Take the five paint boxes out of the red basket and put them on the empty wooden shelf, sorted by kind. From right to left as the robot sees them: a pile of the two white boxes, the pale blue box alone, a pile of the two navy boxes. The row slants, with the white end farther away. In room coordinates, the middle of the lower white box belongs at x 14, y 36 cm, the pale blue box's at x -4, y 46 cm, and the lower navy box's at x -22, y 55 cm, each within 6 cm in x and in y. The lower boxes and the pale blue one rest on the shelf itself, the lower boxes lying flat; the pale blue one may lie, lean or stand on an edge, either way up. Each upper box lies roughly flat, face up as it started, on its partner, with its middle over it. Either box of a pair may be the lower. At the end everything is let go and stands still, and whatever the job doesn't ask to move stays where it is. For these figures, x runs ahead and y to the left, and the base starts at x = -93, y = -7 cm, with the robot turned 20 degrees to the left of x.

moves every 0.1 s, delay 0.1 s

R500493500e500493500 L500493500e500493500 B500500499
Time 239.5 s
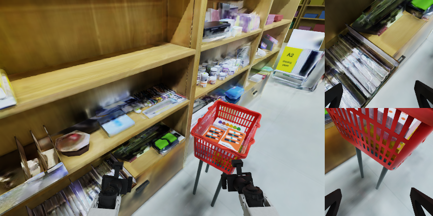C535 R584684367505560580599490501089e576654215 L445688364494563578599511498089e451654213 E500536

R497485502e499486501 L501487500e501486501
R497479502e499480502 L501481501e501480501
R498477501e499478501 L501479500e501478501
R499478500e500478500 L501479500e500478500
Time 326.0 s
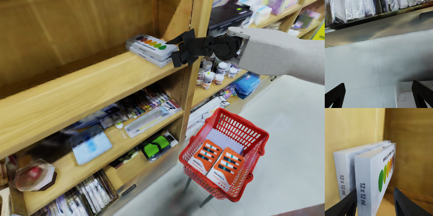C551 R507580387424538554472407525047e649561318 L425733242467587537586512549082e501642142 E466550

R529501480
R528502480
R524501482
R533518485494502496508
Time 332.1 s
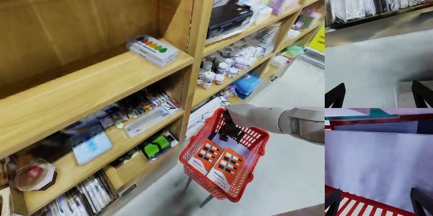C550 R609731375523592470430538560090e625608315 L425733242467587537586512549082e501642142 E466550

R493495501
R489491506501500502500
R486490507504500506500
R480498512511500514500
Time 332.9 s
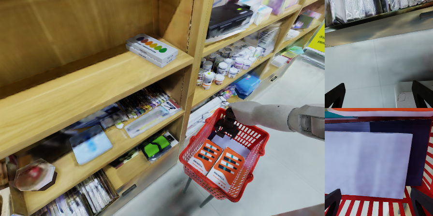C550 R599730386500600490425507566090e630604314 L425733243467587537586512549082e501642142 E466550

R485508497501499503500
R494504496
R500503498
R502502500
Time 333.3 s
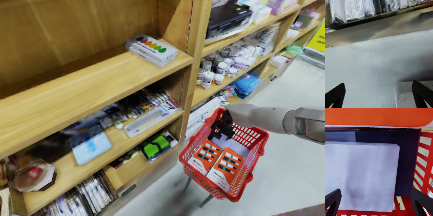C550 R593732384497600490424504565090e628607314 L425733242467587537586512549082e501642142 E466550

R501502500
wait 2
R500506500500499501500
R500510499
R500510498499499499500
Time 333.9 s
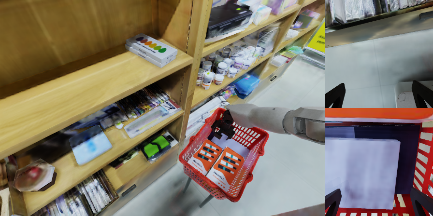C550 R595733386497600492424503565090e628607314 L425733242467587537586512549082e501642142 E466550

R494510497
R493506497495499497500
R495503498493499493500
R501502497495500495500
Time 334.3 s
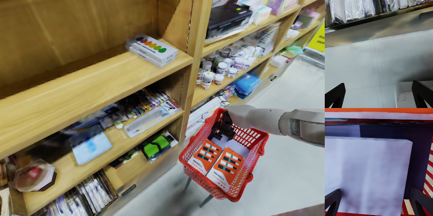C550 R597735384504599486424512564090e625609314 L425733242467587537586512549082e501642142 E466550

R506503491497500498500
R513503489
R518502490498500498500
R513502494
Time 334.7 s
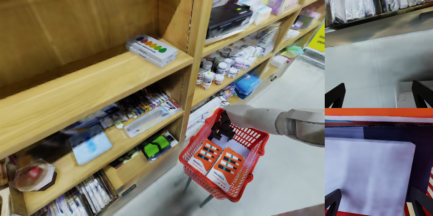C550 R598735383505599485424514564090e624610315 L425733242467587537586512549082e501642142 E466550

R506501496
R505502496
R505502496
R505502496
R505502496
R505502496
R504502497
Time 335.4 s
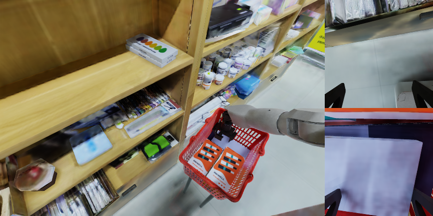C550 R598735382505599484424514564090e625609315 L425733242467587536586512550082e501642142 E466550

R504501498
R504501498
R503501499
R503501499
R503501499
R502501499
R502502499
R502502499
R505498502502500498500
R508495504503499497500
R510489505503499497500
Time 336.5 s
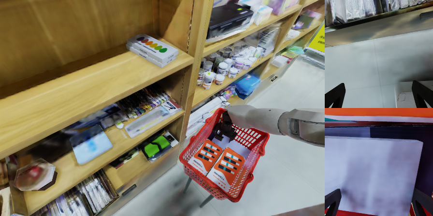C550 R598734382506599485424514563090e626608315 L425733242467587537586512549082e501642142 E466550

R511484505503500497500
R512477502
R512473499
R515468495498500497500
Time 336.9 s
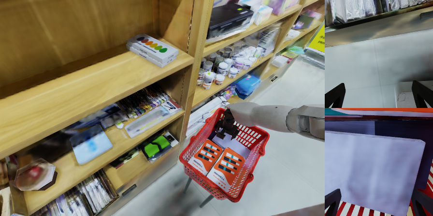C550 R600726383507599487424514563090e633601315 L425733242467587537586512549082e501642142 E466550

R519464492497500496500
R523463488497501496500
R527465486497501496500
R528470485496500494500
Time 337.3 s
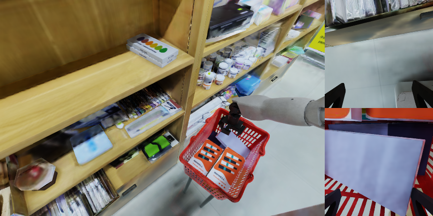C550 R605711379509598484424518563091e642591314 L425733242467587537586512549082e501642142 E466550

R525473485495500493500
R521480483495501494500
R519485482495501495500
R518490483495500495500
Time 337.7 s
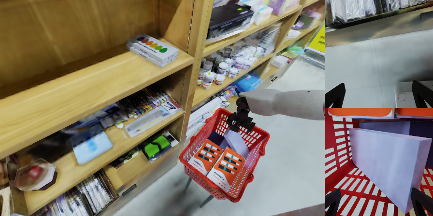C550 R612700375516596478426526562091e648581313 L425733242467587537586512549082e501642142 E466550

R517494483496500495500
R515498481496501496500
R515501480495501496500
R510504484496500497500
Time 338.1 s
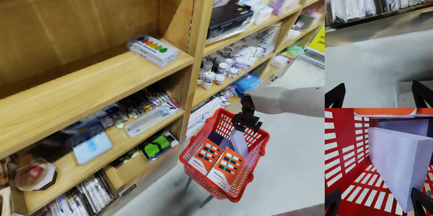C550 R619696371521594474428533561091e651577312 L425733242467587537586512549082e501642142 E466550

R508505485497499498500
R506506484497499498500
R505505484497500498500
R502506487
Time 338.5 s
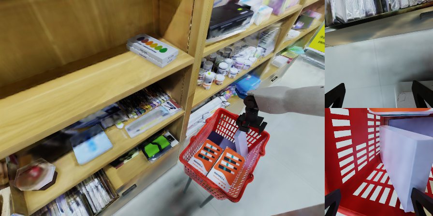C550 R623694368525593472429537560091e652574312 L425733242467587537586512549082e501642142 E466550

R500506488497500500500
R500505488
R499505488
R498505488498500500500
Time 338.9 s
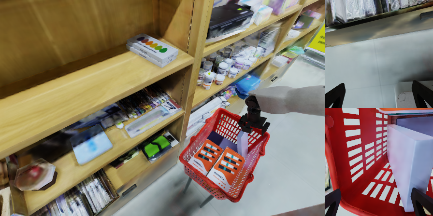C550 R626693366527591470430540560091e653573311 L425733242467587537586512549082e501642142 E466550

R495505491
R491507494
R489508496500500503500
R489508496500500503500
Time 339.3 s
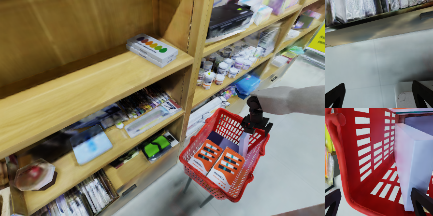C550 R628692365529590469431543559090e653572311 L425733242467587537586512549082e501642142 E466550

R489507497500500503500
R500500500500500500500
hold
R494503500
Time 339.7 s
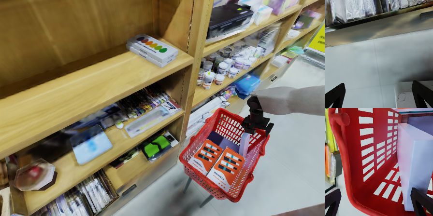C550 R630692364532589467432546558090e653572311 L425733242467587537586512549082e501642142 E466550

R489504502501500503500
R487504503501500504500
R488503503501500503500
R491503503
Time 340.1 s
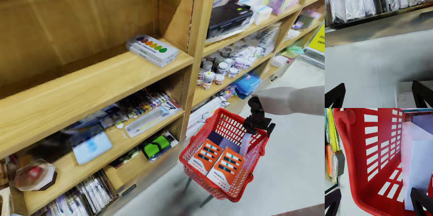C550 R630692364531589467432545558090e654571311 L425733242467587537586512549082e501642142 E466550

R494503502
R496502500
R497502500
R498501500
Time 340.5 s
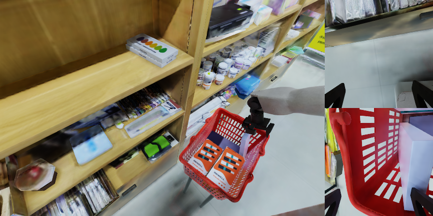C550 R629692364531589468432544558090e654571310 L425733242467587537586512549082e501642142 E466550

R499501499
R499501499
R505500488
R509499479499501500500
R513499478
R520499483
R520500490
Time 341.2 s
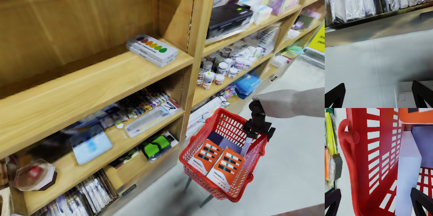C550 R630693356529590466431544558090e656568309 L425733242467587537586512549082e501642142 E466550

R519499493
R516500494
R512501496
R511502496
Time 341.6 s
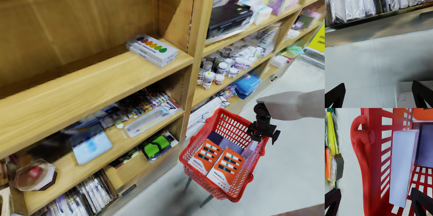C550 R634694354529590467431544558090e657566308 L425733242467587537586512549082e501642142 E466550

R511503497
R513503496
R514502495
R513502497
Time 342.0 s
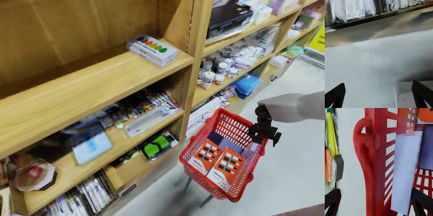C550 R635696352528590467431543558090e657566308 L425733242467587537586512549082e501642142 E466550

R511500499
R508500501
R507501501
R507502501
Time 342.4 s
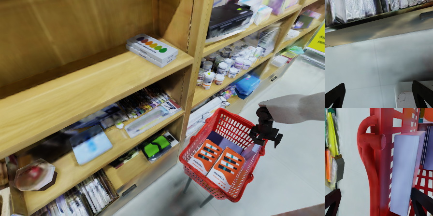C550 R636696351528590467431543558090e657565308 L425733242467587537586512549082e501642142 E466550

R500500500500500500500
R500500500
R502500501
R504500501
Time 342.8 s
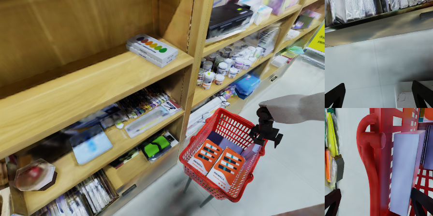C550 R637697351528590467431543559090e657565308 L425733242467587537586512549082e501642142 E466550

R504499501
R504499502
R504499502
R505499501
R504500501
R503500501
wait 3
R499493501
R497485502499500499500
R496482506499500500495
R493484509500501501495
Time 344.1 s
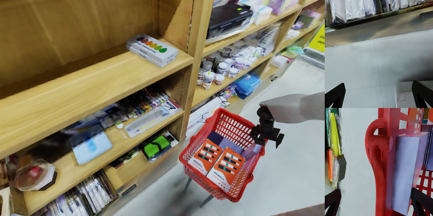C550 R637693350529589465432545557088e658564308 L425733242467587537586512549082e501642142 E466550

R480491516501500502490
R468497522502500502490
R471504519503500503490
R480509510502500503490
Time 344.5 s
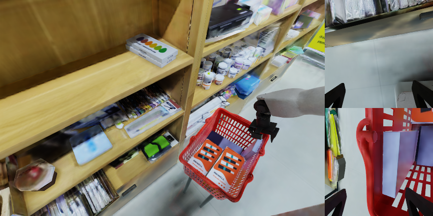C550 R628690357526590466431542559073e657565309 L425733242467587537586512549082e501642142 E466550

R493505505501500501490
R499502503501500500490
R500501502501500500490
R500501502501500500490
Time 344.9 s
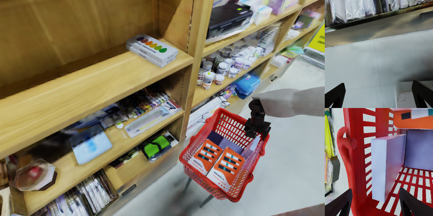C550 R626692358525591467430541559057e655568310 L425733242467587537586512549082e501642142 E466550

R500500502500500500490
R500500501500500500494
R500501501
hold
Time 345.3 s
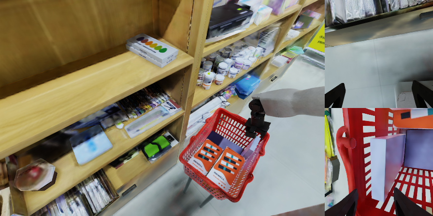C550 R626692358525591467430541559046e655568309 L425733242467587537586512549082e501642142 E466550

hold
R502511501502500502500
R505522500503500503500
R506524498502500502500
R502522495501500502500
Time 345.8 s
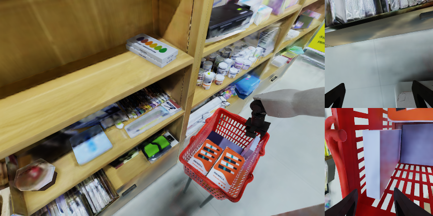C550 R628696360523593471430536561046e655569309 L425733242467587537586512549082e501642142 E466550

R498520495501500503500
R498517497502500504500
R500513498504499505500
R499510498506499507500
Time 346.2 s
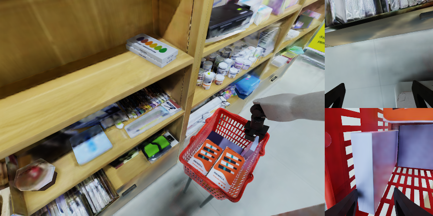C550 R626701361517596476427528563047e655571309 L425733242467587537586512549082e501642142 E466550

R500510496505500507500
R499509500506500508500
R500508502506500507492
R501507500504500506492
